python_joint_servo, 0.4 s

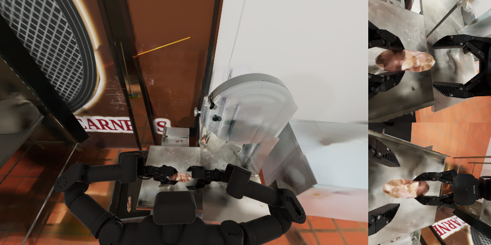R joints 124 -112 -151 -154 -66 65 32, 309 -52 690, 18 66 -73, 97 0 25, 84. L joints 83 120 104 -146 80 60 -11, 321 20 661, 21 -60 -77, -97 0 -26, 47. Camera -72 -46 1602, 67 3 -74, 4 -100 0
right.servo_j([2.172, -1.953, -2.638, -2.683, -1.160, 1.142, 0.555])
right.gripper.move(0.084)
left.servo_j([1.445, 2.095, 1.808, -2.555, 1.392, 1.052, -0.186])
left.gripper.move(0.047)

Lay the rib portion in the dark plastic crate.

right.servo_j([2.170, -1.872, -2.710, -2.686, -1.203, 1.101, 0.594])
right.gripper.move(0.092)
left.gripper.move(0.004)
